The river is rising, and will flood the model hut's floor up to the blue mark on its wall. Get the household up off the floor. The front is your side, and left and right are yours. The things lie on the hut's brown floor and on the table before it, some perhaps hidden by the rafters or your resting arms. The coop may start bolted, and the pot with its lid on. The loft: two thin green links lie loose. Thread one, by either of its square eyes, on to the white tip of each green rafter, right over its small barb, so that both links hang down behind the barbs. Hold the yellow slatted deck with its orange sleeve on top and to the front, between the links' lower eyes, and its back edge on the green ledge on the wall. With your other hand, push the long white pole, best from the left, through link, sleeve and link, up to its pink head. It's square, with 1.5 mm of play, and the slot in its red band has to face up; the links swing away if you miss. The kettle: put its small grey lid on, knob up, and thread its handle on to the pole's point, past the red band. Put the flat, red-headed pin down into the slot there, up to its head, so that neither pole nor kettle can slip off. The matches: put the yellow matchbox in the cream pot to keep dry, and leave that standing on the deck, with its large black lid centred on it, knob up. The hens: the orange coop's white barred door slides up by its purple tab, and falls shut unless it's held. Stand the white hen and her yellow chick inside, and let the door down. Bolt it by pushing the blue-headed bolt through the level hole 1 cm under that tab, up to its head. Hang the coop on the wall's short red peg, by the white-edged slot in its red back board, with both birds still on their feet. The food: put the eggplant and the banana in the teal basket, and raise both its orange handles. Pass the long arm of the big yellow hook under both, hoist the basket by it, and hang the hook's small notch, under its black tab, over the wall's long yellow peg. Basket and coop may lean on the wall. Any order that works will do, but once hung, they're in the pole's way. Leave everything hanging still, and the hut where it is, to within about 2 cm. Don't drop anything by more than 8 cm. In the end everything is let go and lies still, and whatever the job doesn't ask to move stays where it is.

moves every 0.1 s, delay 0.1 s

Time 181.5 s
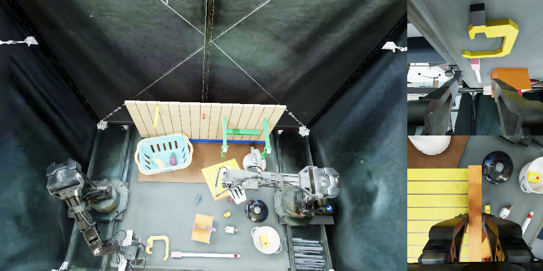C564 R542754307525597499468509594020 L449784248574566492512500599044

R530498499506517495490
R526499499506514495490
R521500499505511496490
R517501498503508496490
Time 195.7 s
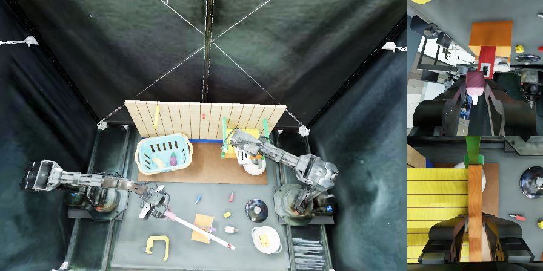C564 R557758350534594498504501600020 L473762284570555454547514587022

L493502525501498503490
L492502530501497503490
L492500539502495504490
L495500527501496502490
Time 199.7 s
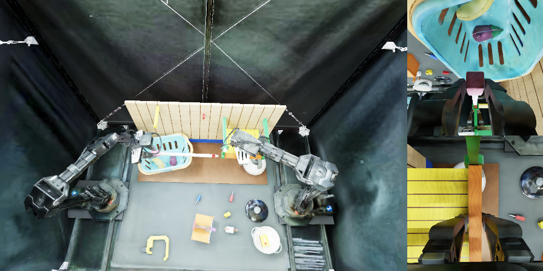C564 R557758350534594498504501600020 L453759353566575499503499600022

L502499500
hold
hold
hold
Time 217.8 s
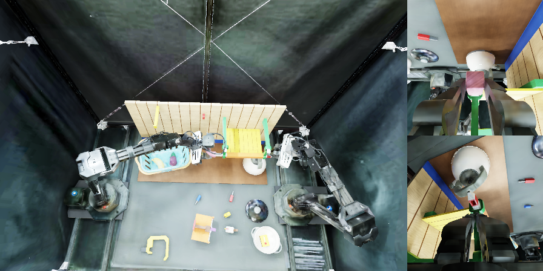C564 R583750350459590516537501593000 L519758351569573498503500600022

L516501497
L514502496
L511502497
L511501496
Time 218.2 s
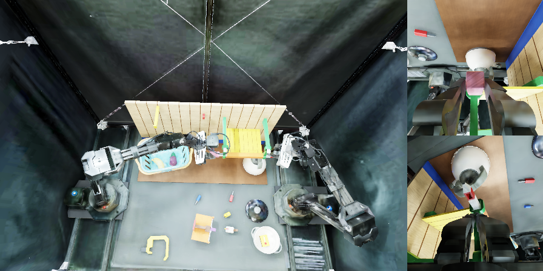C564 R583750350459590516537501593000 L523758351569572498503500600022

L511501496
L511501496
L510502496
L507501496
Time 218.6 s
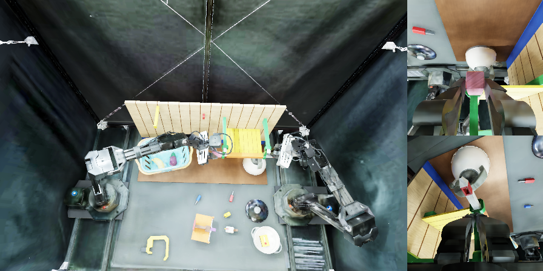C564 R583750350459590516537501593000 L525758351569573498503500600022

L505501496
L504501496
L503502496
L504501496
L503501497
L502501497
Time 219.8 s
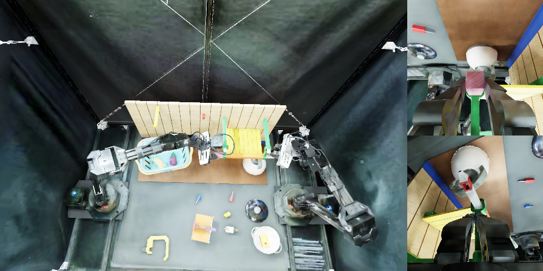C564 R583750350459590516537501593000 L527759351569573498503501600022

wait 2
L500500500501499500520
L500500501501499500520
L499500501501500500516
L498501502
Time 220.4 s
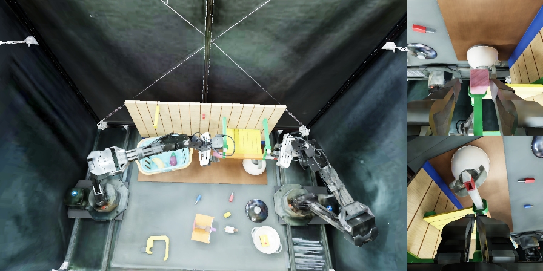C564 R583750350459590516537501593000 L527759350569573498503500600039

L498501503
L498500503
L498500503
L484487503
L470472503
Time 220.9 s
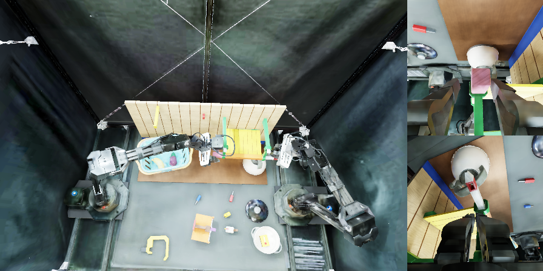C564 R583750350459590516537501593000 L527758350569573498503500600040

L462477494501503503461
L460490487502506507461
L462503480502509509475
L461507482502509510494
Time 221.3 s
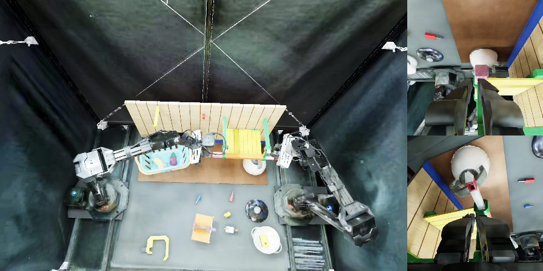C564 R583750350459590516537501593000 L515752348565576497507499600003

L459507485502509510500
L457508487502508510500
L456507493502506509500
L456507496502505509500
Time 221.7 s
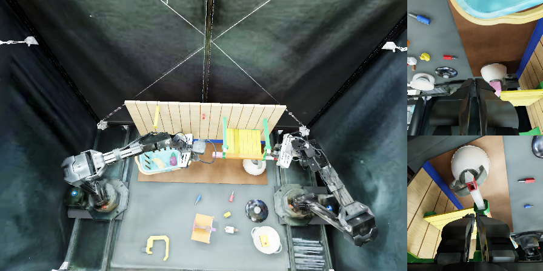C564 R583750350459590516537501593000 L503753344557582493516497599000

L456506498501505508500
L456505501501504507500
L455504503500502507500
L456504504500502507500
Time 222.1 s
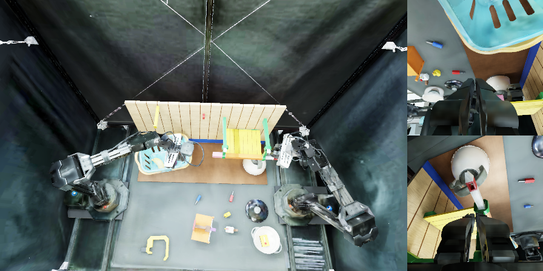C564 R583750350459590516537501593000 L486754344549587492523496597000

L456505504499501506500
L457505505499500505500
L457505506499499505500
L457505506498499504500
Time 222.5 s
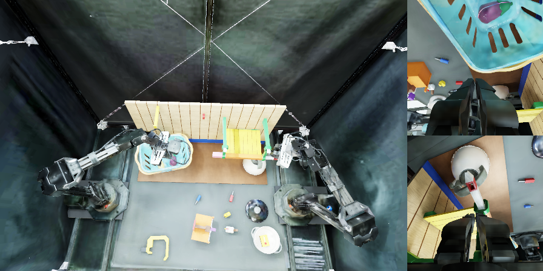C564 R583750350459590516537501593000 L471753347545589493524496597000

L457505506498498504500
L458506506498497503500
L459507505497497502500
L459508505496496502500
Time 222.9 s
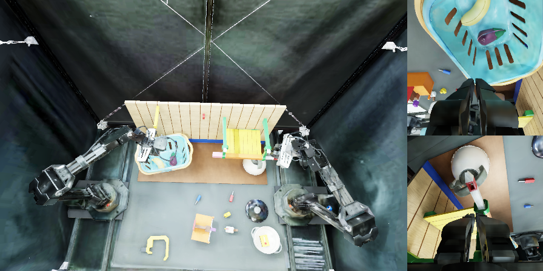C564 R583750350459590516537501593000 L456753350543590495521496598000

L459508504496495501500
L459511503496495500500
L460512503495495499500
L461514502495494498500
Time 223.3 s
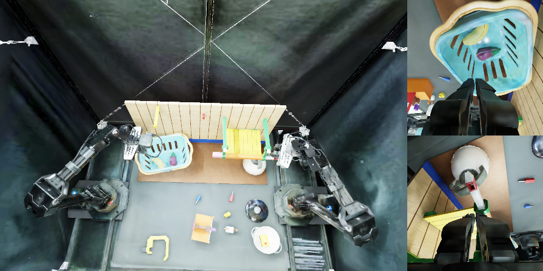C564 R583750350459590516537501593000 L441754353544590496516496599000

L461517502495493496500
L463519501494493494500
L470519500494494494500
L473524498494495491500
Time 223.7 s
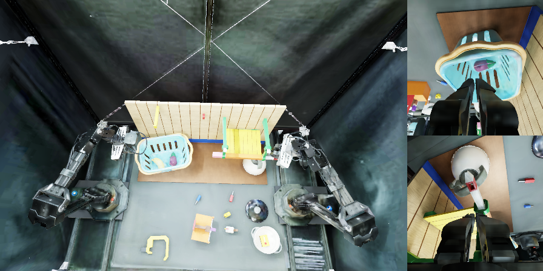C564 R583750350459590516537501593000 L427758355549587499507497600000

L474529497495495488500
L482523497495495491500
L489525495495495489500
L495528493496498486500
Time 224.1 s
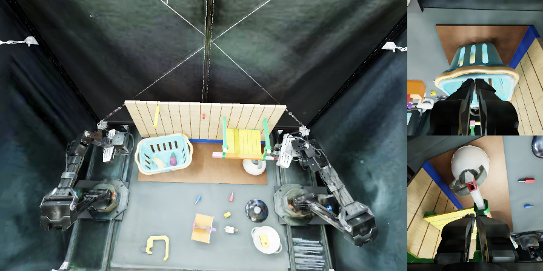C564 R583750350459590516537501593000 L418764355558581501501497600000

L494526495496497487500
L499523494496497489500
L504521493496499490500
L506519493496499490500
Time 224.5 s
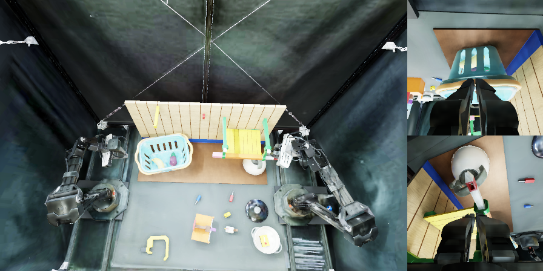C564 R583750350459590516537501593000 L416772354567574503499496600000

L505517493496499492500
L506514493496500493500
L508511493496500494500
L509510494495500495500
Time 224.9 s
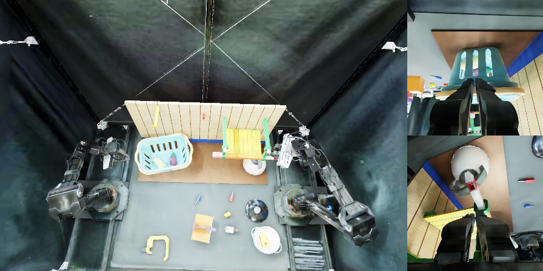C564 R583750350459590516537501593000 L417776353572569504498496600000

L509510494495500495500
L509510494496501495500
L508507494496501496500
L506505494496501497500
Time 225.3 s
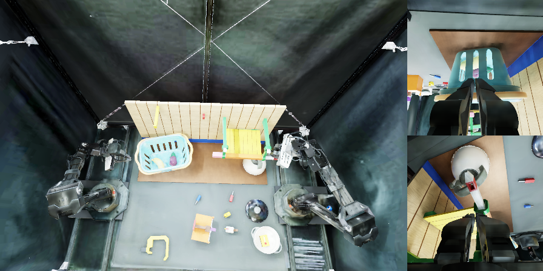C564 R583750350459590516537501593000 L418778353574567505497497600000

L505504493496501498500
L505504494496501498500
L505504494496501497500
L505504494496501497500
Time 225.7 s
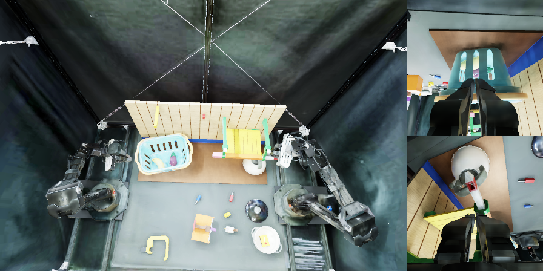C564 R583750350459590516537501593000 L419779353574567505497497600000

L504503495497501498500
L502501497
L501500498
hold
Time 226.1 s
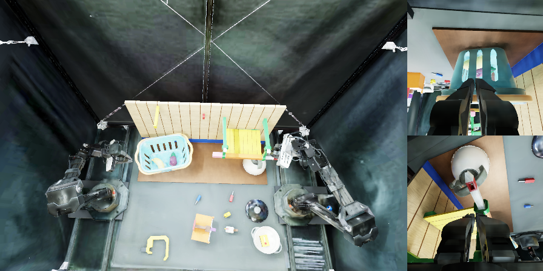C564 R583750350459590516537501593000 L419779352575566502497500600000

hold
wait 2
R500500500500500500540
R500501500499500500540
R500500499500500500537
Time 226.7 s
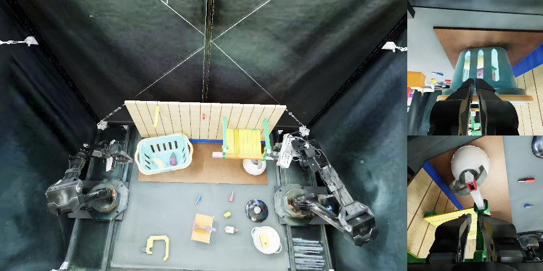C564 R583750350459590516537501593020 L420779351576565502498500600000

R500499500500500500517
R500500500500500500506
hold
hold
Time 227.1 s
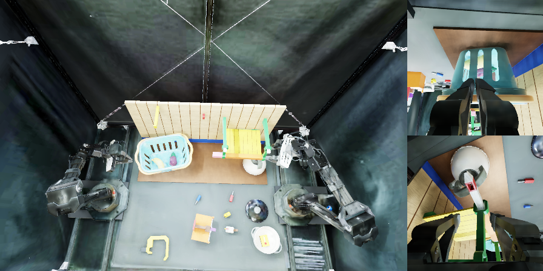C564 R583750350459590515537501593047 L420779351576565502498500600000

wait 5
R501498499501498498500
R503495497502493492500
R506489494504486484500
R510482493506481477500
R514474496509480473500
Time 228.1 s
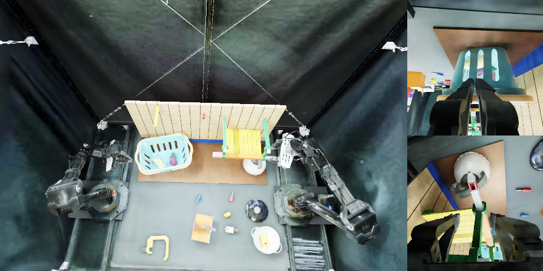C564 R584748348469594514526494596047 L420779351576565502498500600000

R517467501512481471500
R518462505514484472500
R516460507515489476500
R513464508513493481500
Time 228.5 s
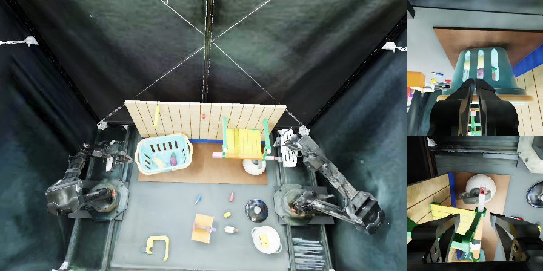C564 R588739347494598521501479598047 L420779351576565502498500600000

R509474506510497487500
R506486504505499494500
R504494503502500497500
R503497503
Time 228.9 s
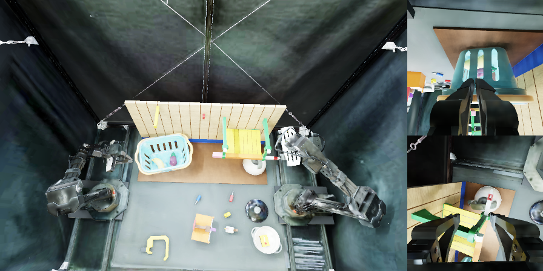C564 R590729348509594532489469594047 L420779351576565502498500600000

R503498503
R503498502
R503499502
R502498502
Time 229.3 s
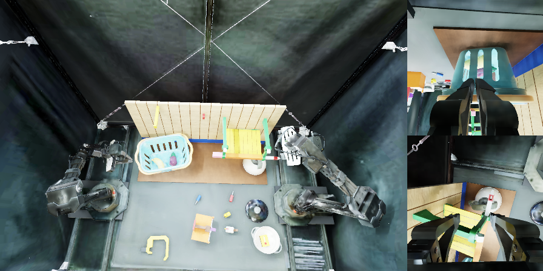C564 R591729349509594533489469594047 L420779351576565502498500600000

R501499501
hold
hold
R498499499500499499500
R492498495500496497500
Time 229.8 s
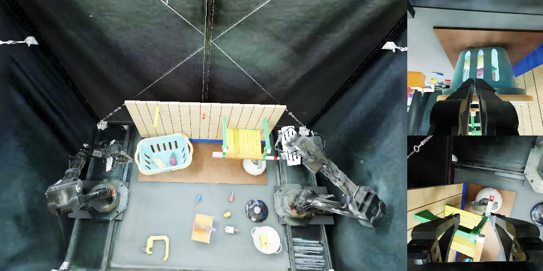C564 R591729349510594533489468594047 L420779351576565502498500600000

R484497488501492494500
R475496481501487490500
R472494476503485488500
R472493474504485488500
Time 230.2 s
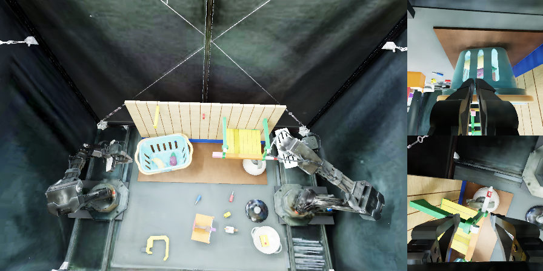C564 R585728345515593535476469592047 L420779351576565502498500600000

R475492474505486490500
R480493477505488492500
R487495483504492495500
R494497491502497498500
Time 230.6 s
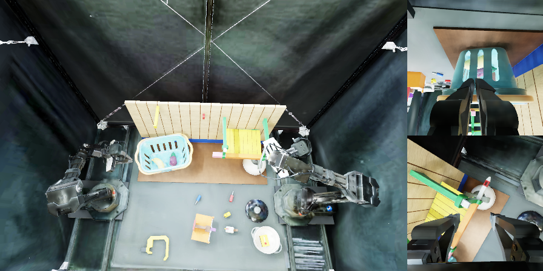C564 R577726336519588542457469585047 L420779351576565502498500600000

R498499497
hold
hold
hold
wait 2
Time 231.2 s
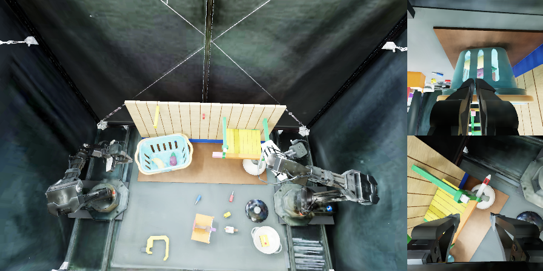C564 R576725335520588544456468584047 L420779351576565502498500600000

R500503500501499499500
R500511500503497495500
R499522502507495491500
R500535502510491486500
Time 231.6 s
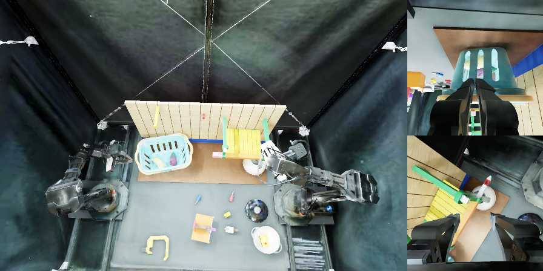C564 R576727335522586546454467583047 L420779351576565502498500600000

R501544503514488482500
R503549504517484479500
R505550505520480478500
R506548506521476478500
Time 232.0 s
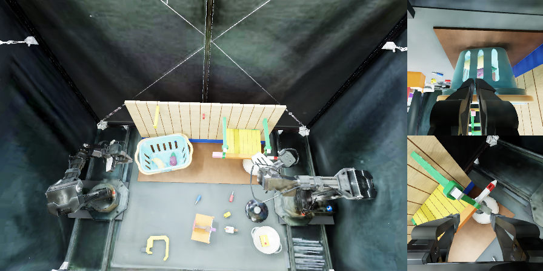C564 R576742336530571564436466568047 L420779351576565502498500600000

R506545506521473478500
R507541506521471479500
R507536505519470481500
R506531505517472482500
